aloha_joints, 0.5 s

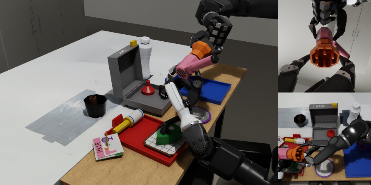R joints -80 -32 70 -5 -113 0 -52, 316 117 278, 12 99 -12, -98 10 -16, 53, tips 22 56 204, 18 130 203, 3 68 134, -20 76 137, -43 84 138. L joints -3 14 -1 -12 -66 -1 -32, 327 182 248, -10 -38 92, 99 -15 4, 41, tips 5 81 186, 9 144 182, 20 97 133, 42 104 129, 65 111 125. Camera 57 906 578, 45 -76 -48, -86 -51 1
[-0.055, 0.251, -0.010, -0.205, -1.151, -0.022, -0.557, 0.47, 0.005, 0.081, 0.186, 0.009, 0.144, 0.182, 0.020, 0.097, 0.133, 0.042, 0.104, 0.129, 0.065, 0.111, 0.125, -1.398, -0.551, 1.220, -0.080, -1.967, 0.002, -0.901, 0.56, 0.022, 0.056, 0.204, 0.018, 0.130, 0.203, 0.003, 0.068, 0.134, -0.020, 0.076, 0.137, -0.043, 0.084, 0.138]

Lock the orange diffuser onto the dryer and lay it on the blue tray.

[-0.060, 0.257, -0.012, -0.205, -1.149, -0.023, -0.554, 0.35, 0.005, 0.081, 0.186, 0.009, 0.144, 0.182, 0.020, 0.097, 0.133, 0.042, 0.104, 0.129, 0.065, 0.111, 0.125, -1.393, -0.528, 1.223, -0.066, -1.975, 0.007, -0.882, 0.46, 0.022, 0.056, 0.204, 0.018, 0.130, 0.203, 0.003, 0.068, 0.134, -0.020, 0.076, 0.137, -0.043, 0.084, 0.138]
